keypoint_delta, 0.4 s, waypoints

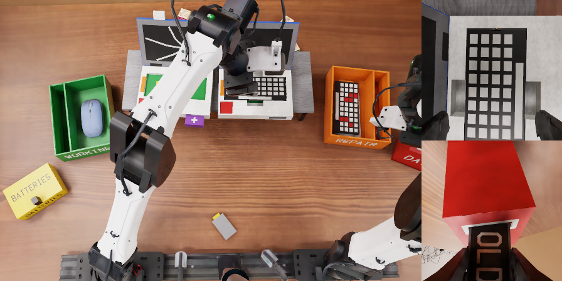R 488 780 254, 57 81 -15, 42 -13 90, 33. L 85 743 392, 46 89 3, -2 5 -100, 71. Camera 902, -2 95 31, 100 2 0

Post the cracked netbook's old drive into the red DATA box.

R498512517518482503491495444 L500500500500500495500500504
